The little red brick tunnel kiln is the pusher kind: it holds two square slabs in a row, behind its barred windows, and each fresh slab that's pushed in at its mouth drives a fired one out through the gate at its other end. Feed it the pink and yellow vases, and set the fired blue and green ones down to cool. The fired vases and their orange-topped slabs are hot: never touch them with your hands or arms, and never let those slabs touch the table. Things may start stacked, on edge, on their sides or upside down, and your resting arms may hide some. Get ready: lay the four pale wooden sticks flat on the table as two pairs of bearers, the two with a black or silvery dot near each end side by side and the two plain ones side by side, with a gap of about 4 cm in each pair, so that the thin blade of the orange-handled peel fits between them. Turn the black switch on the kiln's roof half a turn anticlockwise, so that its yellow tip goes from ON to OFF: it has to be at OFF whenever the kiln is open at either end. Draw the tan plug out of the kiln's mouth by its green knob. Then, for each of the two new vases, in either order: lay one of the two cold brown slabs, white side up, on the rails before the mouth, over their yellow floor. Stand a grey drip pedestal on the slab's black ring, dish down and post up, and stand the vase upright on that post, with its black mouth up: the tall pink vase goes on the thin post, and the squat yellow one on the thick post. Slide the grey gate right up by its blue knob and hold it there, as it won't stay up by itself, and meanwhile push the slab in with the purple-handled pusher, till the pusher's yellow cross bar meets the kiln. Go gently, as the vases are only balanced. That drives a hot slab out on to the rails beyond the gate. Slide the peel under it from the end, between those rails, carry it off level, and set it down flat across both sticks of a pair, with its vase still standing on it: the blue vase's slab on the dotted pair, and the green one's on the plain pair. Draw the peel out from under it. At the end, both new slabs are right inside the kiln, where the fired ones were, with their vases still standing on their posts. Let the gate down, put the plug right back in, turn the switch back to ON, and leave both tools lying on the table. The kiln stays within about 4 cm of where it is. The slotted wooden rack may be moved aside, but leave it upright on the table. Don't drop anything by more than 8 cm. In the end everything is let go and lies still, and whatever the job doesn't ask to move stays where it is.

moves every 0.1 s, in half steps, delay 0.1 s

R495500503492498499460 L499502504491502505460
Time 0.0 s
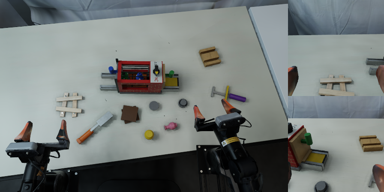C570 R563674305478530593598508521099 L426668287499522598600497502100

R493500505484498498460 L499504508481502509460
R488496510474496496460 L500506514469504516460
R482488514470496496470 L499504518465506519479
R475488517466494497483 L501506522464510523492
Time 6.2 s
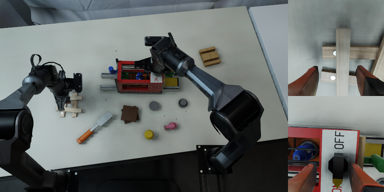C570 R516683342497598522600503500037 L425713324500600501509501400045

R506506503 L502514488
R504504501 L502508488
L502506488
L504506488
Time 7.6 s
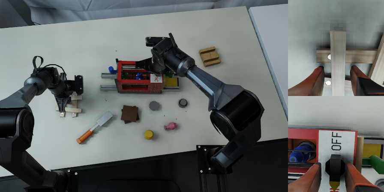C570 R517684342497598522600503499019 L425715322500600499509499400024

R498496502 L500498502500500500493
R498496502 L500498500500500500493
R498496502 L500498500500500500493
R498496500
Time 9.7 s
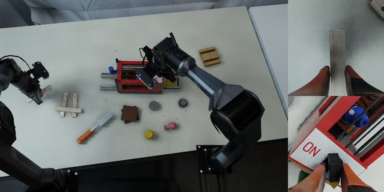C570 R517684342497598521431483570014 L395709325501600499562499421016

R498498502503470494500 L469516504500488502490
R498500500503476494500 L473512506502490502490
R498500500503478496500 L473510508504490503490
R498498502503480496500 L475508509503492505490
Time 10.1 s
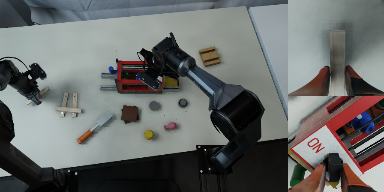C570 R517684342497598521420485558014 L392712325502600497566497425016

R498500502503484496500 L477506507503492505490
R498498500509482495500 L481502507502494502490
R496496499515478492500 L483498506
R498496500526472489500 L485498504
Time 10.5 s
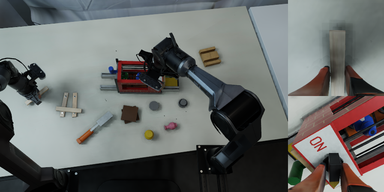C570 R517684342498597523415486550014 L391713325501600498568498427016

R498496500532468486500 L487496504
R498498500534464485500 L487496504
R500498500534464485500 L490496503
R498498500532462486500 L494498501
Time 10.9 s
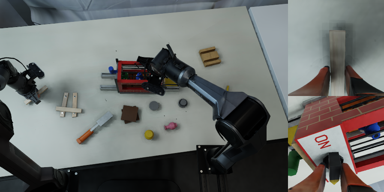C570 R517683342500592538406487532014 L390713326501600499569498428016

R498500500532462486500
R496500499528464486500
R498502500526466488500
R498502500517478492500
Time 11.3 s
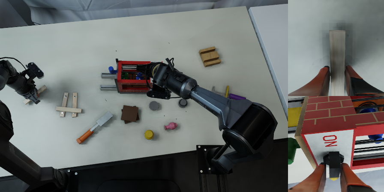C570 R517683342497585553401491510013 L389713326500600499569499428017

R498502500508488497500
hold
hold
hold
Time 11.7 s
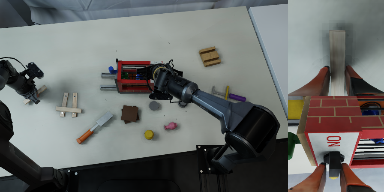C570 R517683342496582557400493503013 L389713326500600499569499428017

hold
hold
hold
hold
hold
